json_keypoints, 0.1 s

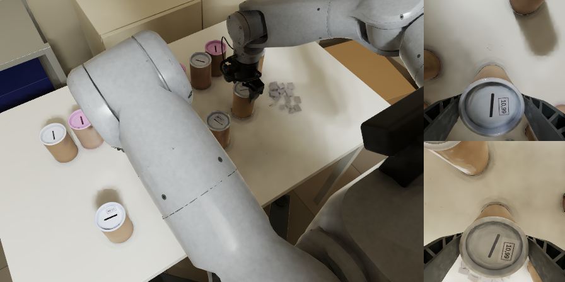R 513 -167 91, -1 -1 -100, 100 0 -1, 70. L 484 178 97, -1 0 -100, 51 86 0, 71. Camera 8 273 852, 46 -29 -84, -54 -84 0
{"right": {"points": [514.8, -166.0, 210.7, 468.3, -166.8, 91.3, 558.3, -167.0, 90.2]}, "left": {"points": [485.5, 177.5, 216.6, 507.7, 217.0, 96.5, 461.3, 138.2, 96.8]}}

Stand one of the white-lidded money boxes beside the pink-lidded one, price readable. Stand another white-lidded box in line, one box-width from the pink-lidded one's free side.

{"right": {"points": [506.0, -162.8, 254.8, 467.3, -163.9, 134.7, 545.7, -163.0, 135.0]}, "left": {"points": [478.3, 176.0, 256.2, 500.7, 208.4, 136.3, 457.1, 143.2, 136.2]}}
